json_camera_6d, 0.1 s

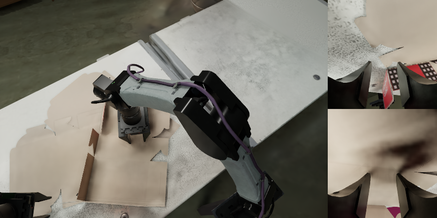R -90 97 701, 1 47 88, 99 -12 6, 43. L -329 271 578, 4 23 97, 0 -97 23, 43. Camera 685, 0 -46 -89
{"right": {"position": [-0.090, 0.097, 0.701], "rotation": [-0.135, -0.872, 0.470, 0.991, -0.124, 0.055], "gripper": 0.043}, "left": {"position": [-0.329, 0.271, 0.578], "rotation": [-0.999, 0.005, 0.036, 0.004, -0.974, 0.225], "gripper": 0.043}}

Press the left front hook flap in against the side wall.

{"right": {"position": [-0.090, 0.098, 0.705], "rotation": [-0.143, -0.878, 0.456, 0.990, -0.132, 0.056], "gripper": 0.043}, "left": {"position": [-0.325, 0.295, 0.561], "rotation": [-0.998, -0.054, 0.029, 0.057, -0.993, 0.106], "gripper": 0.043}}
